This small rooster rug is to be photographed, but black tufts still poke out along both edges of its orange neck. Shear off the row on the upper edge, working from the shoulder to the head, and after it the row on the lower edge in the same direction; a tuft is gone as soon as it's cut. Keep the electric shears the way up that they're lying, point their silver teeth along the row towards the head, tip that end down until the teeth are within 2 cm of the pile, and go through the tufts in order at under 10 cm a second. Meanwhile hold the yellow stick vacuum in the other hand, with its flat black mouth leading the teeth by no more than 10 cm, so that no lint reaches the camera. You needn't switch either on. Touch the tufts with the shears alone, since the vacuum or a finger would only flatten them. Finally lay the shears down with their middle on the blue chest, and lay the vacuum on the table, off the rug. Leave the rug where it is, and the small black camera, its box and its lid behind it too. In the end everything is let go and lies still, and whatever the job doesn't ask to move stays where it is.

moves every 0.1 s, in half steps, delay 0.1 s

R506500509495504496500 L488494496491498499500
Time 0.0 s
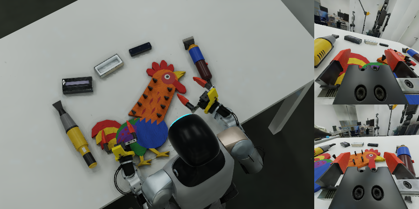C567 R533897436424499565565511576086e587898366 L470903401467493594592476530087e508904319

R514500518491510491500 L475490494481498496500
R525496531488516486494 L460480490469496495500
R530492537483520485494 L452478487461496492500
R532494541480522483493 L447480484457494491494
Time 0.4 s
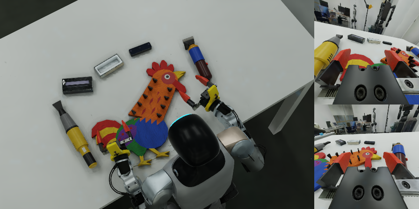C567 R537897440430509571571509569081e588897369 L463900399465508593591480536087e501903319

R533496539479522482500 L447486481454494489494
R536502539479522482494 L447494478454494489495
R536506539479522482500 L446502475452494487500
R536510539479522482494 L444512474452494487500
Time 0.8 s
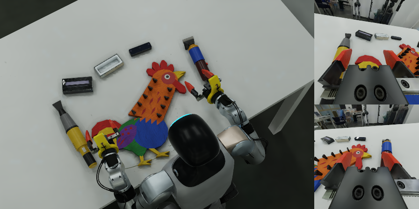C567 R542897447442525577581508558074e589896376 L454896397463533587589486543080e487901326

R536512539480522480500 L443520473451494486500
R536516536480522480494 L447528474452494487495e436454527
R534518532482520484500 L455528477459494488495e446456513
R528518526482516487500 L466524482468496489500
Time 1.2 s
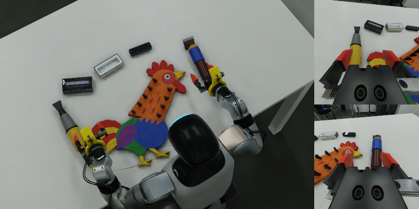C567 R547898453455539580588505547066e587896383 L444898393462557573587494549075e476895333

R518512516489510492500 L483514493483498493500
R515508513492508494500 L483510493485498497500
R515506513494506495500 L480506493487498498500
R514502515494506495500 L478504493485498497500
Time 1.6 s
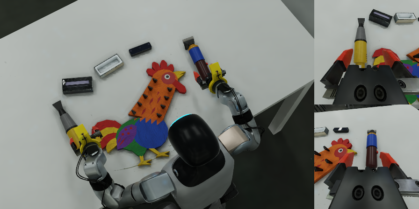C567 R550900455462546580591503542066e586895387 L441901391464565567586497550075e471890334

R514502515495508494500 L480504493488498496500
R512504514495508494500 L482502494488498496500e478468489
R512504514494506495500 L482502494488498496500e477466488
R511502513495506496500 L484498498492498497500
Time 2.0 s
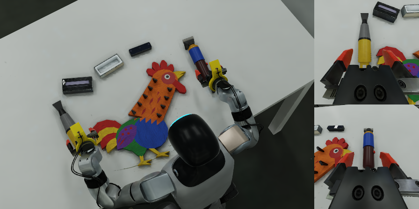C567 R552902457466550580592501538066e585895389 L438902390464572560586501551075e468887333

R509498509 L492496501
R504498505 L493492500
R502496504 L493490500
R500496503 L491490499
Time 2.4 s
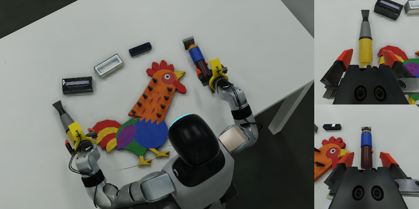C567 R553902458468552580593500537066e585894390 L438903390465573558586501551075e467884332

R500496503 L491488499
R500494503 L493490500
R500496503 L496494499
hold
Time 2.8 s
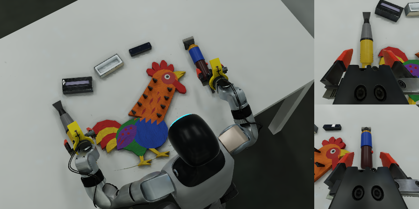C567 R553902458468551580593501537066e585894390 L437902390464573559586501552075e466884332

hold
hold
hold
R495520506 L496524505
R489536512 L494542508
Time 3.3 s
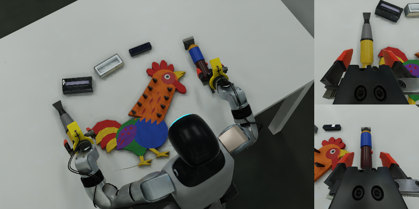C567 R552902459468551580593501537066e585894390 L438903390466573560586499551075e467884332

R492538511 L491538506
R494536508 L490530507
R498534506 L491528506e498494486
R498534506 L492530504e499494487
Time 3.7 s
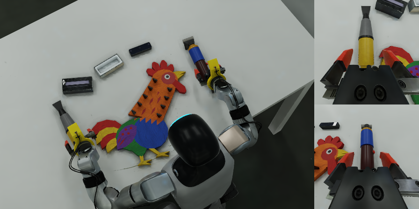C567 R551908461468551580593501536066e584895389 L436909391465573559586500551075e467885330

R498526503 L496520505
R498522503 L500518507
R499520502 L496516505
R500522503 L495518504
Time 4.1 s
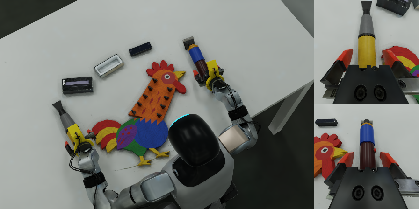C567 R550911462468551580593501536066e584895389 L436913392465573559586500551075e467885328

R499520502 L495518504
R500522500 L495518504
R500518500 L496516502
R501512498500498497460 L499510502500498500460
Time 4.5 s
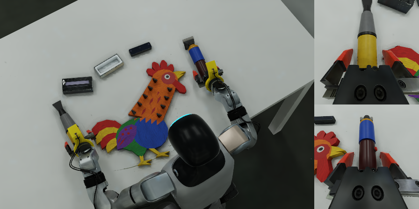C567 R550914462468551580593501536066e583895388 L435915392465573559586500551075e468885328

R501508498500498497460 L499506502500498500460
R501504498500500497460 L501506498497500500460
R501504498500500497463 L503506500498500499460
R501504498500500497462 L503506500498500499460
